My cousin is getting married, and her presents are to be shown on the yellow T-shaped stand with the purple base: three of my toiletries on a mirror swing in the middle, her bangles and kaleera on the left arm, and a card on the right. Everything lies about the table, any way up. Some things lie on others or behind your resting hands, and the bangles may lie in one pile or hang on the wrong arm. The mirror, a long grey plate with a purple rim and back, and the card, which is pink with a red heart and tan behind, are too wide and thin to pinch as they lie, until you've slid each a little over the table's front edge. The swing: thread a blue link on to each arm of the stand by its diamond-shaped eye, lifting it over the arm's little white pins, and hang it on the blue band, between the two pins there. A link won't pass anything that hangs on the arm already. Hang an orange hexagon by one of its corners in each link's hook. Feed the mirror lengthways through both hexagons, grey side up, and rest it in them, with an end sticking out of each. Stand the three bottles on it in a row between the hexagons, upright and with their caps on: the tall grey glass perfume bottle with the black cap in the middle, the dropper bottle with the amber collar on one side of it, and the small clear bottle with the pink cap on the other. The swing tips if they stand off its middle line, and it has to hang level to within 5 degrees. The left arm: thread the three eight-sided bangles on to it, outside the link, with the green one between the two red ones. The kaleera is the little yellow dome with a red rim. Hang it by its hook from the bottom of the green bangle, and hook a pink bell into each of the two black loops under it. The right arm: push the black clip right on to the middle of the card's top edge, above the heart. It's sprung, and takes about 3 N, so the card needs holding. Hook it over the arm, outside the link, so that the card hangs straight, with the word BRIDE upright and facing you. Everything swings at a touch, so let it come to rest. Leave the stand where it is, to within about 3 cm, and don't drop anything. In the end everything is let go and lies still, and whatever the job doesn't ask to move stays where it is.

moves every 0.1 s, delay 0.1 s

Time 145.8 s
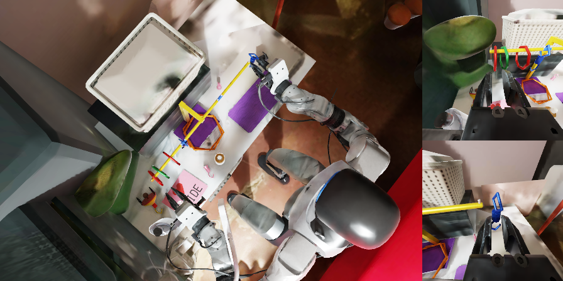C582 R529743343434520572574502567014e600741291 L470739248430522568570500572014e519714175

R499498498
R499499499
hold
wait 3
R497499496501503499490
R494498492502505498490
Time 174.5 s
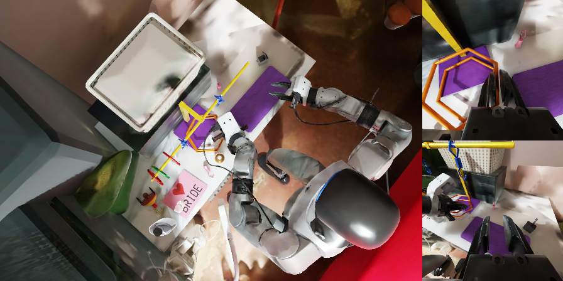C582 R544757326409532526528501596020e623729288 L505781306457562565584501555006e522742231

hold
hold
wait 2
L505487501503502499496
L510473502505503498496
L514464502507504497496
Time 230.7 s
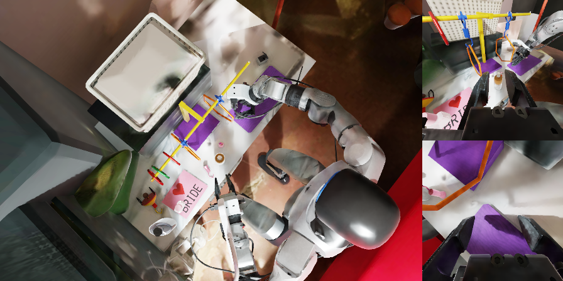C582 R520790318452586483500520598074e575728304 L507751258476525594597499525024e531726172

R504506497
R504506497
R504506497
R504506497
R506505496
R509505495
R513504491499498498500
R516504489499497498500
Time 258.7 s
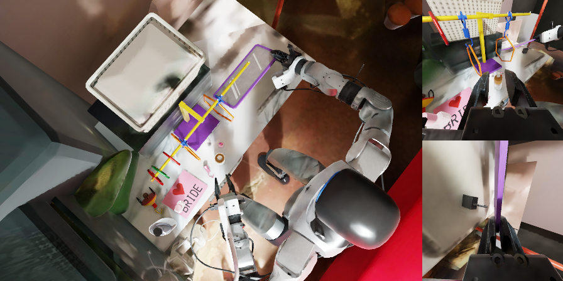C582 R547766358436552557460415533005e610726303 L507751258476525594597499525024e531726172

R496498496
R493498491501499500496
R489498486
R488502482
R488504481
R487504480
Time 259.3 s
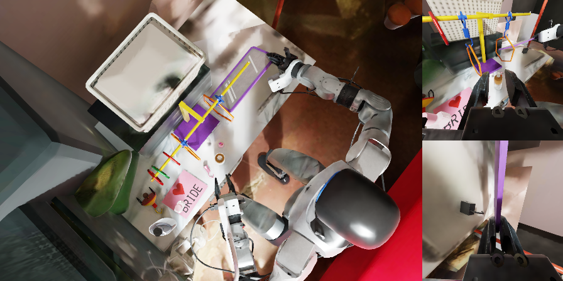C582 R543764355435550557461414532005e609728302 L507751258476525594597499525024e531726172

R484503476
R481503472
R478501470
R477500470
R477500470
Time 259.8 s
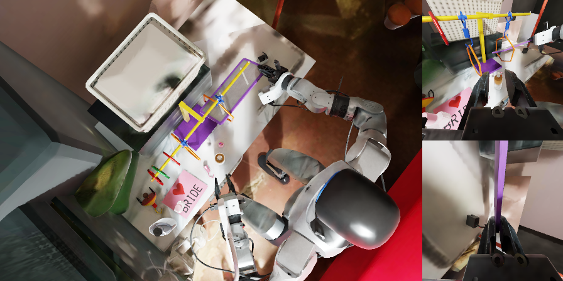C582 R536765345436551557460414533005e607732300 L507751258476525594597499525024e531726172

R477500469
R485500479
R487500481
R487500481
R484499478
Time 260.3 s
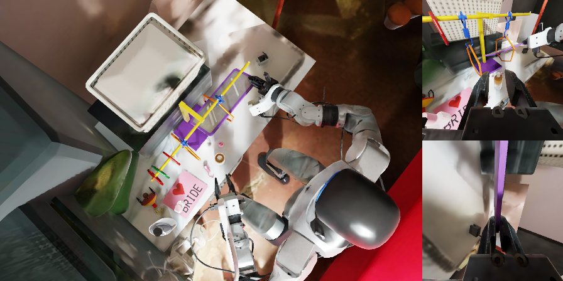C582 R528765336436552557460415533005e601736298 L507751258476525594597499525024e531726172

R489499484
R492500486
R491500486
R490499485
R491498487
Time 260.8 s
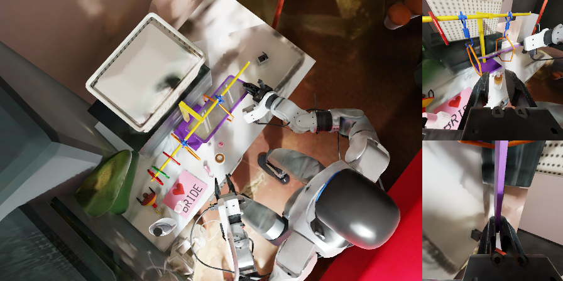C582 R525766331437552557459415532005e598738296 L507751258476525594597499525024e531726172

R492499487
R491499487
R491498487
R492499489
R495499491
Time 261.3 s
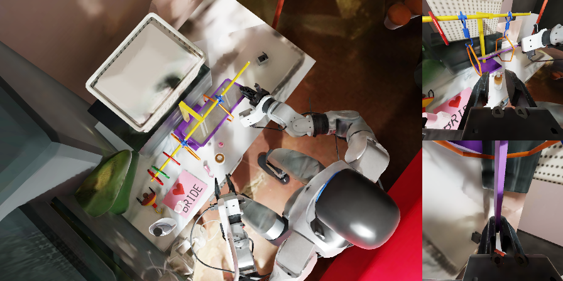C582 R522765328436552557459415532005e595739296 L507751258476525594597499525024e531726172

R496499493
R497499494
R497499494
R497499494
R496499494
R496499494
R497499494
R497499494
R497499494
R497499494
R497499494
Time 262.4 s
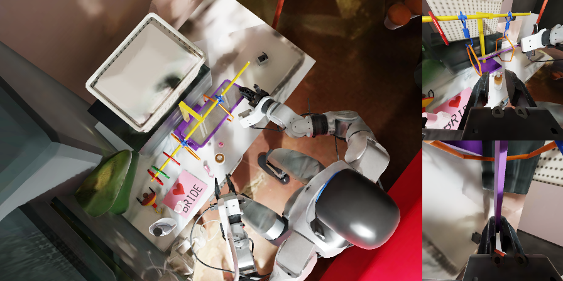C582 R522765327437552557459415532005e595739295 L507751258476525594597499525024e531726172

R497499495
R498499496
R498500498
R499500498
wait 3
R495500494501500501496
R492500489502501502496
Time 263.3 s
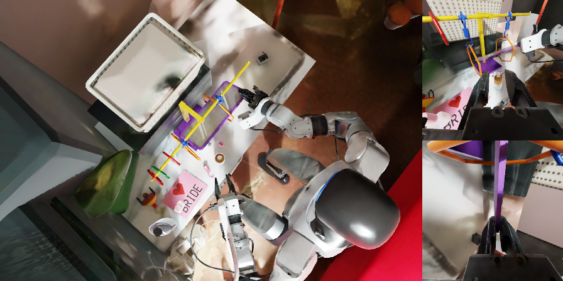C582 R521765326436552557459414532005e594740295 L507751258476525594597499525024e531726172

R489500486
R489500487
R488500486
R488501485
R489502486502500501496
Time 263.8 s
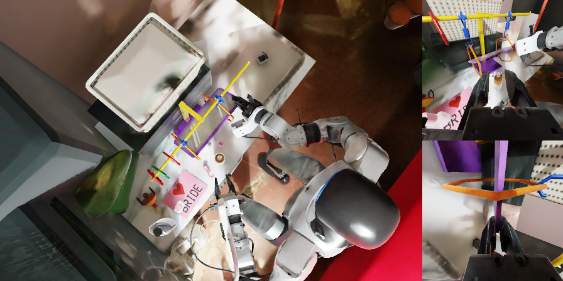C582 R516765319435549558461413531005e589742291 L507751258476525594597499525024e531726172

R491504487503500502496
R494507492507500507496
R497511495511500511496
R500515497512500514496
R500515498513500515496
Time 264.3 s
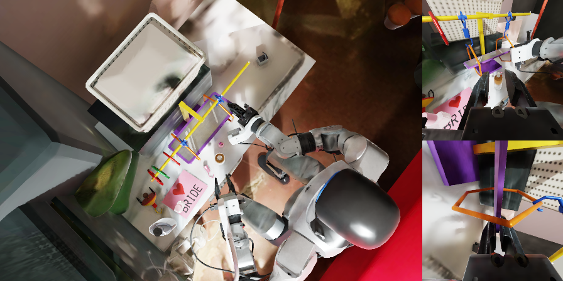C582 R513767316431537562471407522005e587745285 L507751258476525594597499525024e531726172

R500515499513499516496
R501517498513499516496
R502513498508499510531
R502509497503499504532
R501504497500499501522
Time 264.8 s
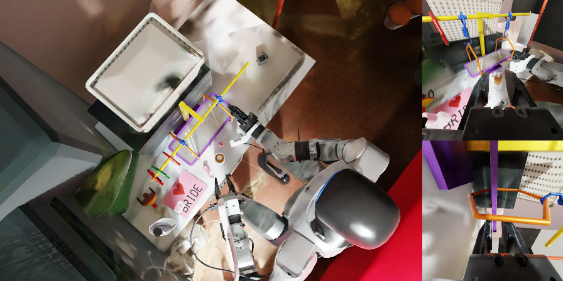C582 R513772316426509567492400505022e586747278 L507751258476525594597499525024e531726172

R501505497
R501505497
R501505497
R500505496
R507504490
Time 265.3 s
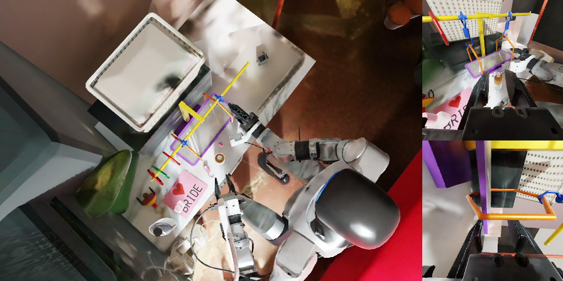C582 R513772316426508567493400503035e587747278 L507751258476525594597499525024e531726172

R514503484
R510502484
R509500485
R510502486
R510502484
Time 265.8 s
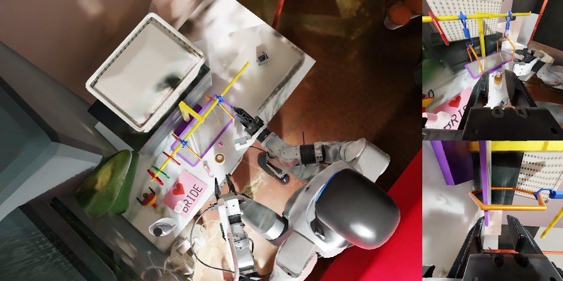C582 R518772312426508567493400504035e591748276 L507751258476525594597499525024e531726172

R506502488
R505502489
R506503489
R507504488
R507504488
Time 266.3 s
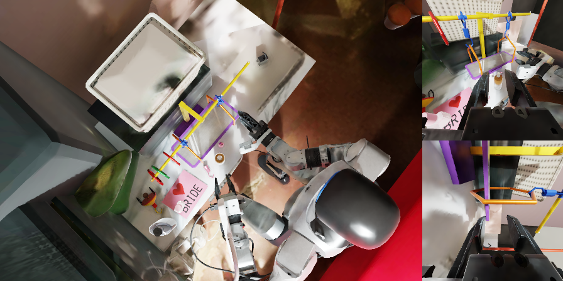C582 R521771310426507567493400504035e594748274 L507751258476525594597499525024e531726172

R506503488
R506503489
R504504491
R502504492
R501504493
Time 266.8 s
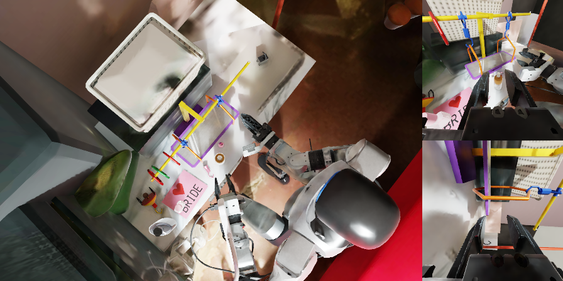C582 R523771308426507567493400503035e597748273 L507751258476525594597499525024e531726172

R501505493
R501506493498499498500
R501506493498499498500
R501506493498499498500
R501505493498498498500
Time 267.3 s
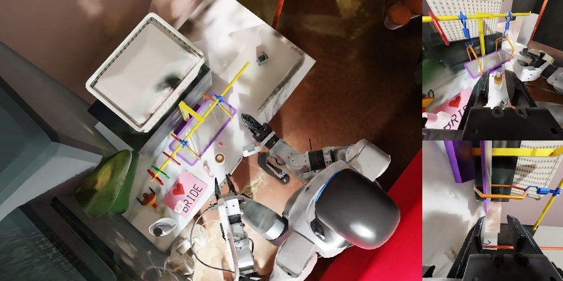C582 R523770308426507567493400503035e597748273 L507751258476525594597499525024e531726172

R501505493498498498500
R500504495
R500504496
R501504496
R501504496
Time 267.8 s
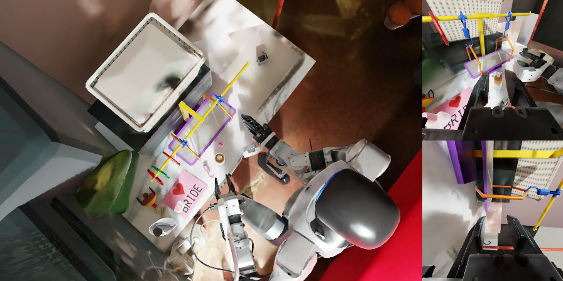C582 R523771307426508567492400504035e597748273 L507751258476525594597499525024e531726172

R500504496
R500504496
R501504496
R501504496
R500504496
R500504496
R501504496
R501504496
R500504496
R500504496
R501504496
R501504496
R504503499494497502515 L501515504500498500528
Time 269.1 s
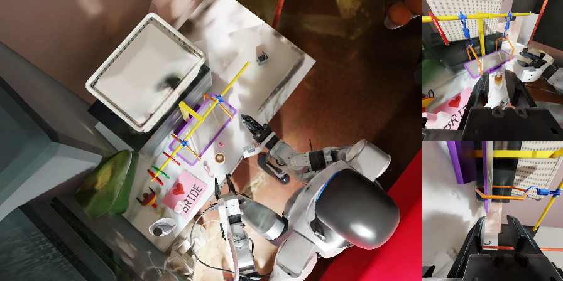C582 R523771307426508567492400504035e597748274 L507751258476525594597499525024e531727172

R508501501490495504515 L502529508499496500528
R509500502487494506508 L504537509498496501516
R508498503486494507500 L505541508497496501500
R509499503485494508500 L505542508497496500500
R509499503485494508500 L506540509497496500500
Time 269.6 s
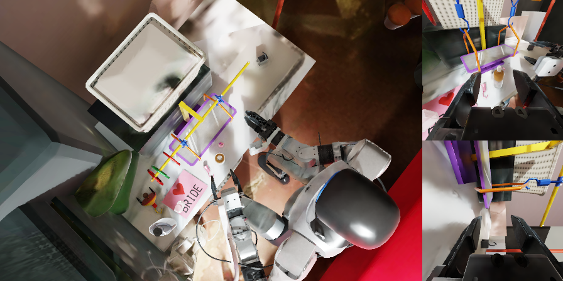C582 R527770309421511560498401516049e604746277 L507764262470526592595498532052e535736177

R509498503485494507500 L506539509497497500500
R509497504485494507500 L506540509497497501500
R509498504486495507500 L506539509498497501500
R511498505483494508500 L506525505
R514497507481494508500 L505512502
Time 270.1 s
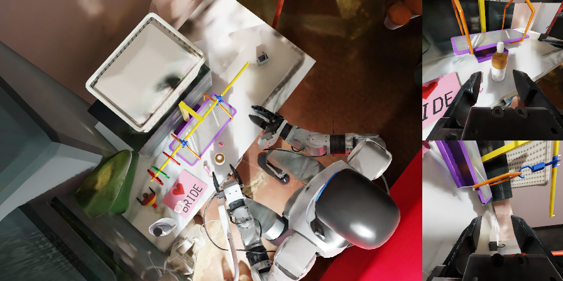C582 R530769311415514550506407535049e611742281 L508780266463528589592499539052e540745186

R515496509478493509500 L505503501
R514495509477493509500 L504501502
R516496510477493508500 L504500502
R517497511477494507500 L504500502
R518496512477494506500 L504499503
